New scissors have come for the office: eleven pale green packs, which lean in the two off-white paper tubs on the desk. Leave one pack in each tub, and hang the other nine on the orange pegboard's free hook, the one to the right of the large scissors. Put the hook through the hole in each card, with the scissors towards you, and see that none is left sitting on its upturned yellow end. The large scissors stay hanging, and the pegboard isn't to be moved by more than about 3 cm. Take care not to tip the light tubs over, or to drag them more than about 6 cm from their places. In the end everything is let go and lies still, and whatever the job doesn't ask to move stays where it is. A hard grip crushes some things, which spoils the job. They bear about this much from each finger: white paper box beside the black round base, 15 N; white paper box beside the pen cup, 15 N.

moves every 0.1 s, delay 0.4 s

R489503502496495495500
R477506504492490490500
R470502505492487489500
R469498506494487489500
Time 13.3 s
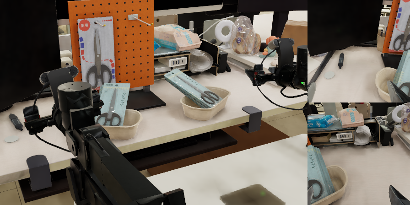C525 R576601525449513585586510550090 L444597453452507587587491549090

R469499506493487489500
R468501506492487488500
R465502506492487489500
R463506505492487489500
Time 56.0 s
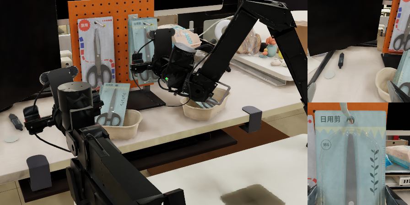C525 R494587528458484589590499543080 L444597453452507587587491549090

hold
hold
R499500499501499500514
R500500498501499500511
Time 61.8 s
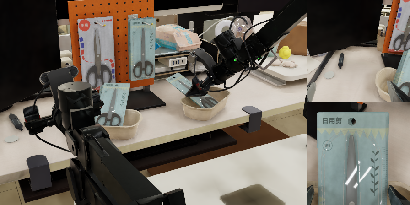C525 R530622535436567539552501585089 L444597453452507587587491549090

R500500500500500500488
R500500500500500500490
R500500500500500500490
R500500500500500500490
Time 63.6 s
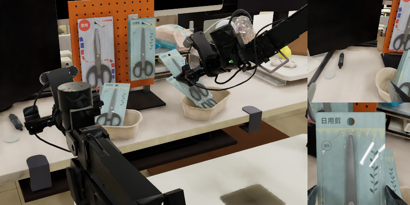C525 R521603520435543562567494574080 L444597453452507587587491549090

R481473487514515514490
R479469489514515514490
R478463496514515514490
R478459501514514513490
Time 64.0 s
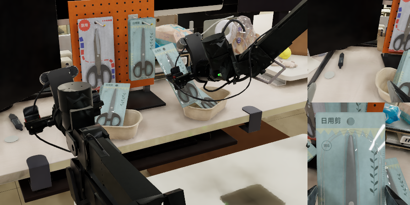C525 R515599512439526575576493564080 L444597453452507587587491549090

R488470503509509509490
R498484502504504504490
R501494501
R500497500
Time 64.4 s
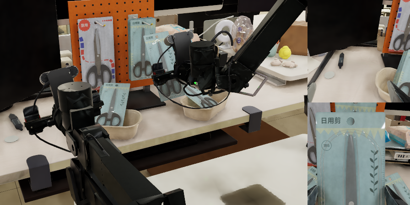C525 R505589507450503587587496550080 L444597453452507587587491549090

R500497500
R499497500
R499497500
R500498500
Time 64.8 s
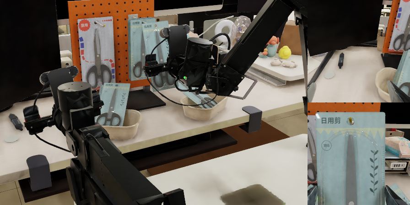C525 R504584508456496590590499544080 L444597453452507587587491549090

hold
hold
R497500505
R494501509
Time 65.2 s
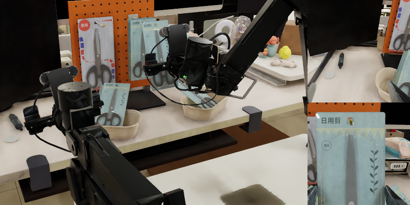C525 R503584508456495590590499544080 L444597453452507587587491549090

R492502511
R493504509
R494506508
R494507508
R494507509
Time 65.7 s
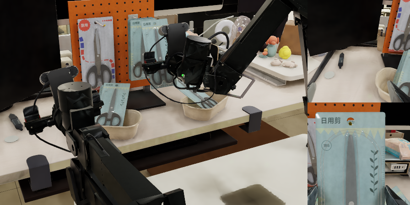C525 R503583510456495590590499544080 L444597453452507587587491549090

R493505510
R490504516502500502490
R489504520504500503490
R490502520506499503490
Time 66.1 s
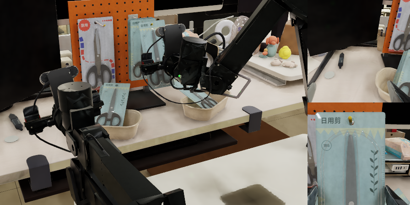C525 R501585513456495590590498544080 L444597453452507587587491549090

R494500511504499502490
R494500508503499501490
R494501509503499501490
R494501510503499501490
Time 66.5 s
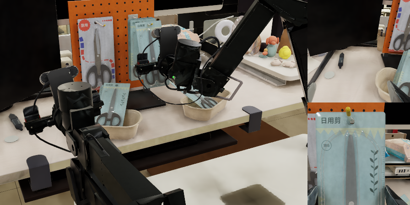C525 R498586520457492590590500543080 L444597453452507587587491549090

R495500509503499501490
R495500507
R495500506503499501490
R495501507503499501490
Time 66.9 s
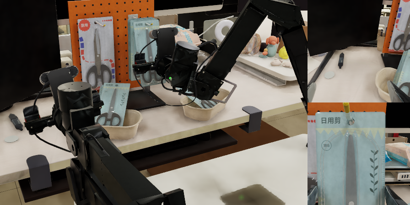C525 R496587523457487589590500543080 L444597453452507587587491549090

R496501506
R497500503
R497500501
R498501500
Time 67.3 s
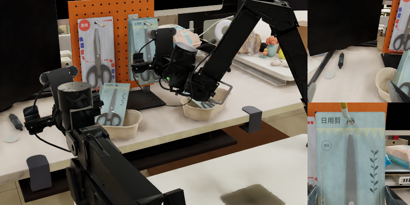C525 R494587526457484589590500543080 L444597453452507587587491549090

R498501500
R498501500
R498501499
hold
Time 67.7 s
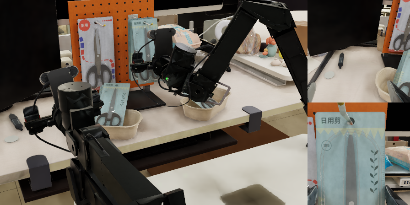C525 R494587528458483589590500543080 L444597453452507587587491549090

hold
hold
R500500500500500500514
R500500499500500500511
R511501492499500500508
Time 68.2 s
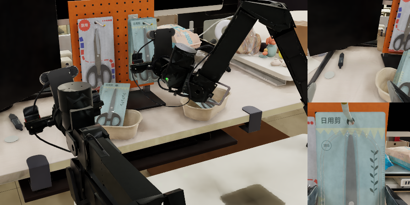C525 R494587527457483589590500544080 L444597453452507587587491549090

R521502485
R532500487497500500500 L506503510496503500500
R538499493496500501500 L511505519491507499500
R536500499495500501500 L512502521491508500500
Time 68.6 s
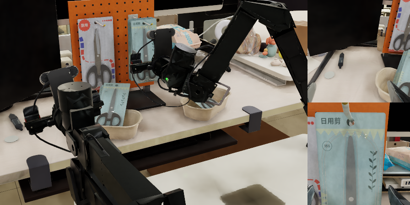C525 R494587527456483588590499544088 L444597453452507587587491549090

R535503501494500500500 L511498520493507501500
R537504501494499499500 L511501521492507501500
R539505501494499500500 L511501522491507501500
R525505501496499500500 L507499514495504501500
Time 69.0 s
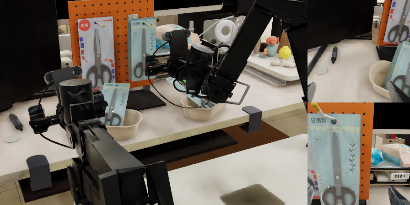C525 R505587523455486588589500546089 L447600457458516589590492544090

R525505501496499499500 L507499514495504501500
R531506500495499499500 L509502518493506500500
R539505501494500499500 L512503522491508500500
R526506501495499499500 L509500515495506500500
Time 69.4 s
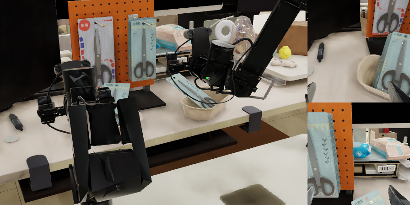C525 R519588524454491588589502546089 L451602465467528590593496535090

R526507501495499499500 L509501514495506500500
R531508500495499498500 L511504517492507500500
R539508501494500498500 L514506521490508500500
R526508501495499498500 L510504514493506500500
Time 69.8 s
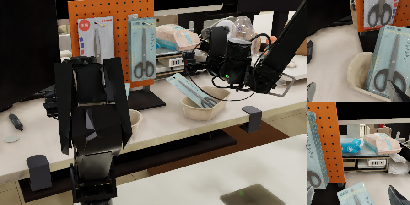C525 R530588524453496588588505547089 L454604471474537589596499529090

R525510501495499498500 L509506513493506500500
R531510500495499498500 L511507516491507500500
R539510501494500498500 L514508520490508499500
R525511500495499497500 L510506513493506499500
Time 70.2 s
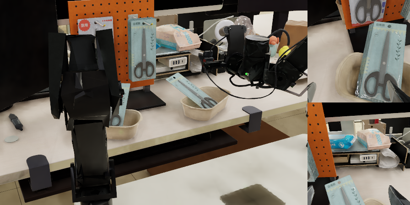C525 R542589525452500588588507548089 L458605478481546587598500521090

R525513500494498497500 L509507513493506500500
R529512500494498497500 L510507515492507500500
R531511500494499497500 L512507516491507500500
R524514499493499496500 L510506512492506499500
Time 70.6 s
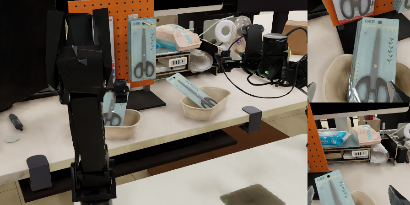C525 R553589526451503587587509548089 L461607484488554584599501514090

R514513499495499497500 L506505506495504499500
R505509499496499498500 L506505506495504500500
R501505500 L507505508495504500500
R501503500 L507504509495504500500
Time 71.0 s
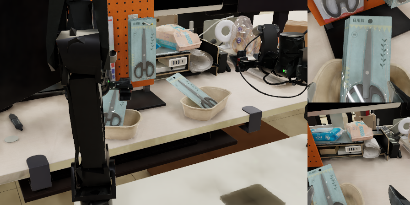C525 R563590526450507586586510549089 L464609490494561579600501507090

L507504507495504499500
L506503505496504499500
L505503505496504500500
L505503505496503500500
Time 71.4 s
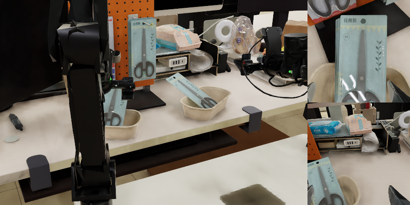C525 R566593526448512585586510551089 L467611494498567574600501502090

L505503505496503500500
L504503503497503500500
L503502500
L502501499
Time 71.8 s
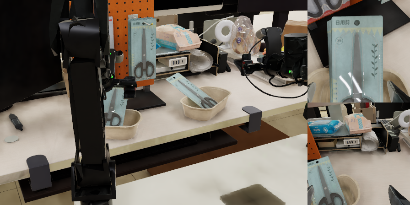C525 R567594526449513585586510550089 L468613497502570571600500498090

hold
hold
hold
L502504501500501499500
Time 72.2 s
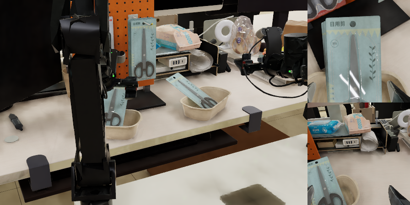C525 R567594526449513585586510550089 L469613498503572569600500496090

L502508503501501499500
L502509504
L501508504
L500506504
L500506503
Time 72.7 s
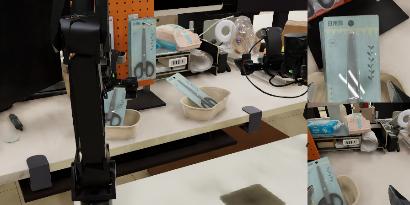C525 R567594526449513585586510550089 L470614498504572569600499495090

L500506502
L500506502
L500504502
L500503501
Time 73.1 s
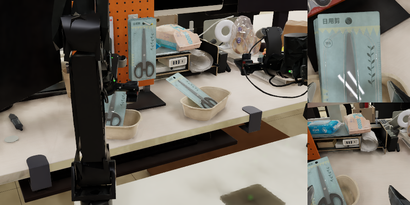C525 R567594526449513585586510550089 L470617499505572569600499494090

hold
hold
hold
hold
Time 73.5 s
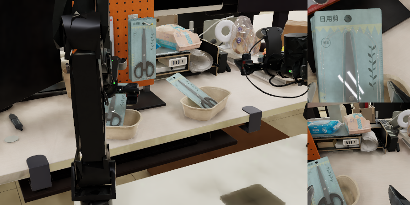C525 R567594526449513585586510550089 L470619500505572569600499494090

L500500500501500500479
L500500500501500500479
L500500500501500500488
L500500500500500500490
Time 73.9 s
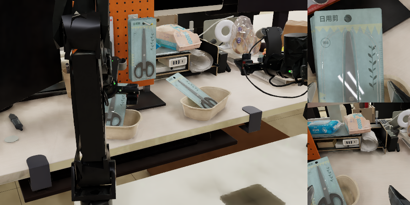C525 R567594526449513585586510550089 L470619500505572570600499494090

L500500500500500500490
L500500500500500500490
L502486501504498501490
L503471502508495501490
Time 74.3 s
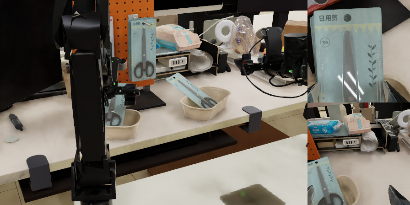C525 R567594526449513585586510550089 L470619500505571570600499494080

L510466502513493502490
L514470501514491502490
L522477500516489502490
L525479500518488502490
L527480500519487502490
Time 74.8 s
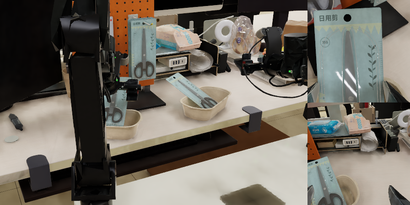C525 R567594526449513585586510550089 L471614500502567574600501496080

L526479501520487501490
L524480502520487501490
L522483501520487501490
L521484501520486501490
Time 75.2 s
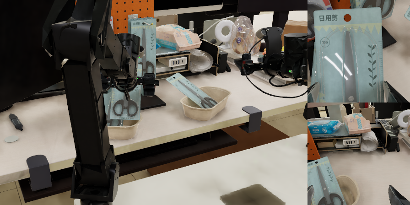C525 R567594526449513585586510550089 L482607500492552585600505506080

L520484501520486501490
L519480502520487501490
L518476503520487501490
L517466507520487501490
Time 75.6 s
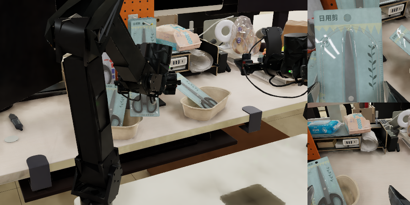C525 R567594526449513585586510550089 L493602500479532593598506520080

L515461509519487501490
L507472505513491501490
L500487500506496501490
L498497499
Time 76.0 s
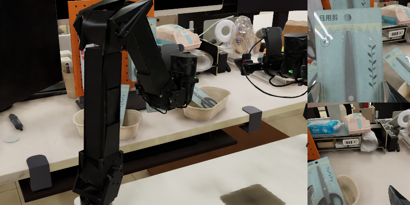C525 R567594526449513585586510550089 L501598501468512594595504532080

hold
hold
hold
L496491511
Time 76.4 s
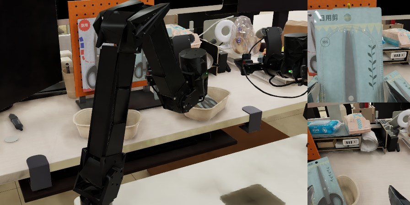C525 R567594526449513585586510550089 L505589504458496591591499542080

L493482521500499500490
L495486517
L499494507
L502500501
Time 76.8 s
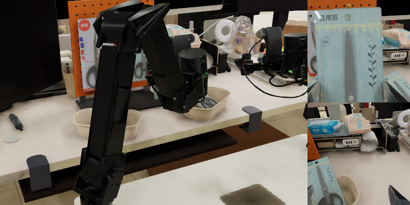C525 R567594526449513585586510550089 L505589504458495590591499542080

L502498501
L502498500
L502498500
L501498500
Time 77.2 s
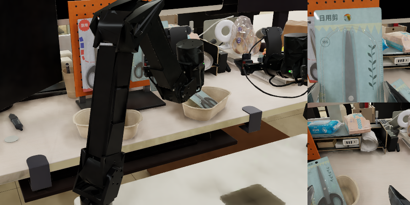C525 R567594526449513585586510550089 L503585509456495590590501544080

L501498500
hold
hold
hold
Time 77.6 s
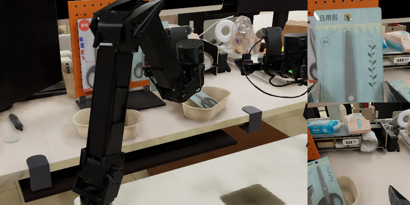C525 R567594526449513585586510550089 L503585509457496590590501543080

hold
L497500504
L494500508
L494501510
L494503510
L496506509
L496508509
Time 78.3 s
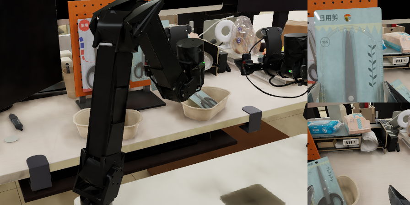C525 R567594526449513585586510550089 L503584509457495590590500543080

L495508510
L495507511
L492506516502499501490
L491505519504499502490
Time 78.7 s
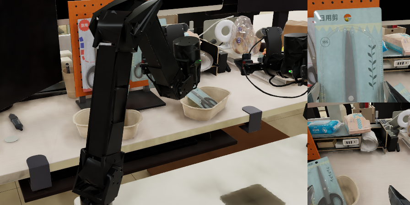C525 R567594526449513585586510550089 L501584513457495590590500543080

L491503517505500502490
L495500510504500502490
L496500508503500502490
L496501509503500502490
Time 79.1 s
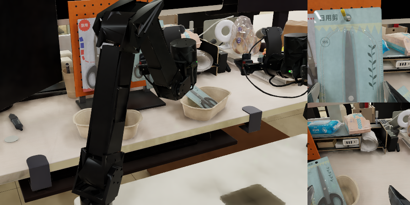C525 R567594526449513585586510550089 L499587517457494590590499543080

L496502509503500502490
L495502508503500502490
L496500507
L496500507502500501490
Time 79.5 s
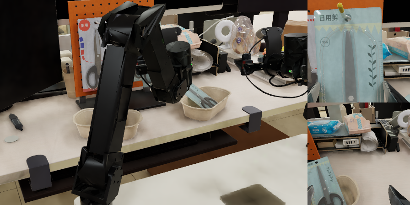C525 R567594526449513585586510550089 L497587522457489590590499543080

L496501507502500501490
L497502505
L498502502
hold
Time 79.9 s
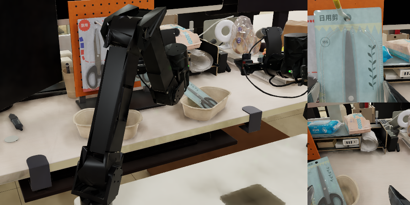C525 R567594526449513585586510550089 L495587524458486589590499543080

hold
L499502500
L499502500
hold
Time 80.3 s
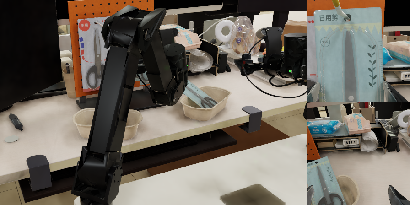C525 R567594526449513585586510550089 L495587526458485589590498543080

hold
hold
hold
L500501500500500501514
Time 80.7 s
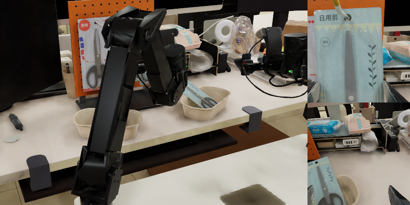C525 R567594526449513585586510550089 L495587526458484589590499543080

L500500499500500500510
L502502491498501500508
L504504483496501500500
L501506481492504499500
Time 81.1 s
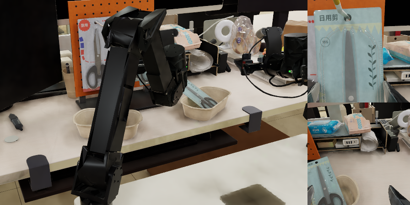C525 R567594526449513585586510550089 L494588526458484589590499543080

L497509483489506497500
L492514487485507497500
L489518489482508497500
L488520490481509497500
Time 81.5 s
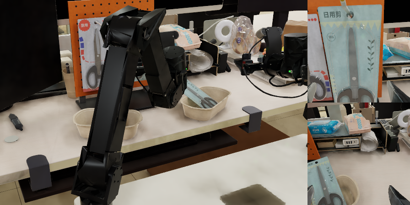C525 R567594526449513585586510550089 L495589522459487590591502541089

L489520489480509497500
L489521488480509497500
L488522487480509497500
L485524486480509497500
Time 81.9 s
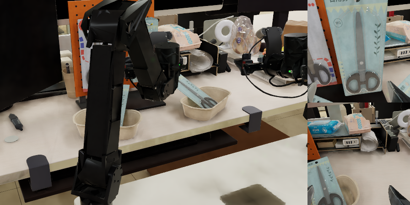C525 R567594526449513585586510550089 L492592517468505595595505532089

L483524484480509497500
L480525482481509497500
L478526481481509497500
L479525482482509498500
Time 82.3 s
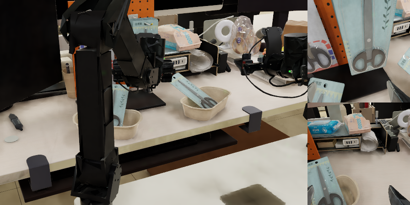C525 R567594526449513585586510550089 L487599513480528594598506519089

L482521484484508498500
L486516487487507499500
L493508492492504500500
L494506494494503500500
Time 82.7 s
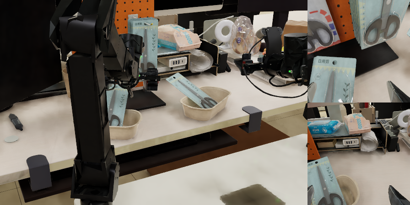C525 R567594526449513585586510550089 L479607506492549587600503507089

L493506494495503500500
L492506494495503500500
L494505495495503500500
L495504496495502500500
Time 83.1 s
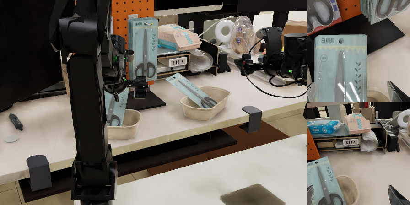C525 R567594526449513585586510550089 L474612502499561579600502500089

L494504496495502500500
L494506495495502500500
L495506495496502500500
L497504497497501500500
